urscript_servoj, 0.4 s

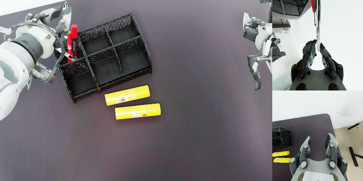R joints -75 -78 100 -113 -80 4 64, 522 -358 213, 82 -12 -56, -15 -99 -1, 51. L joints -19 -69 52 -77 162 0 -22, 625 50 237, 67 -63 -39, 71 69 11, 8. Camera 221 0 914, 28 -8 -96, -26 -97 0
servoj([-1.3171, -1.3672, 1.7461, -1.9694, -1.4027, 0.0618, 1.1101]) # right
rq_move(147) # right
servoj([-0.3359, -1.1970, 0.9094, -1.3401, 2.8272, -0.0056, -0.3831]) # left
rq_move(237) # left

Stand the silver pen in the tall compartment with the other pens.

rq_move(148) # right
servoj([-0.2225, -1.3086, 1.0237, -1.1198, 2.8040, 0.1786, -0.4822]) # left
rq_move(255) # left
